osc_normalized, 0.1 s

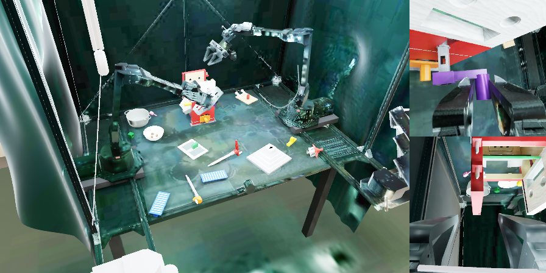R 314 -79 283, 0 70 -71, -100 1 1, 46. L 119 -27 156, 62 -53 -57, -5 -75 66, 17. Camera -1021 484 936, 73 -30 -62, -38 -93 0

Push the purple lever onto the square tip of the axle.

[0.000, 0.000, 0.000, 0.000, 0.000, 0.000, -0.67, 0.016, -0.003, 0.002, 0.000, 0.000, 0.000, 1.00]
